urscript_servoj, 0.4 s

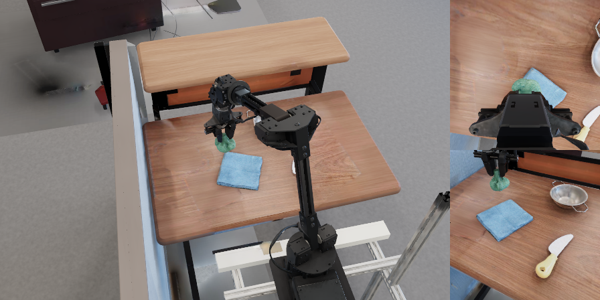R joints 17 17 2 4 69 1, 344 117 101, -1 0 -100, 27 -96 -1, 17. Camera -409 252 922, 65 -12 -75, -18 -98 0
servoj([0.3022, 0.3035, 0.0428, 0.0722, 1.1971, 0.0088])
rq_move(166)

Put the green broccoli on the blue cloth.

servoj([0.2783, 0.1858, 0.3085, 0.0666, 1.0354, -0.0246])
rq_move(255)
